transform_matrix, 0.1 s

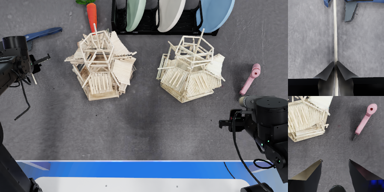R 237 -275 171, 65 1 -76, 1 -100 0, 39. L 451 405 34, 48 26 -84, 47 -88 0, 3. Camera -3 10 848, 39 -2 -92, 0 -100 2
right matrix: 0.763 0.010 0.646 0.237 0.007 -1.000 0.008 -0.275 0.646 -0.002 -0.763 0.171; gripper: 0.039
left matrix: 0.743 0.468 0.479 0.451 0.390 -0.884 0.258 0.405 0.544 -0.005 -0.839 0.034; gripper: 0.003

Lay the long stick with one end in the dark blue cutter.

right matrix: 0.764 0.011 0.645 0.237 0.007 -1.000 0.008 -0.275 0.645 -0.002 -0.764 0.171; gripper: 0.040
left matrix: 0.774 0.467 0.427 0.448 0.407 -0.884 0.229 0.404 0.484 -0.003 -0.875 0.014; gripper: 0.000
